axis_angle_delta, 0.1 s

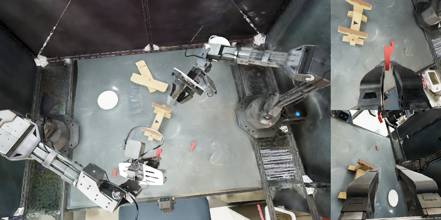R 20 -62 256, -67 64 -37, 21 64 74, 25. L -164 14 231, 47 -47 -75, -28 -88 38, 8. Camera -222 -22 923, 31 -2 -95, -10 -99 -2

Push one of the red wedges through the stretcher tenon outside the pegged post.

right position: -3.3 0.8 -0.2; rotation: 0.79 -0.53 0.31 6.2; gripper: 2.4
left position: 0.1 -0.6 0.3; rotation: -0.24 -0.01 0.97 2.5; gripper: 0.0
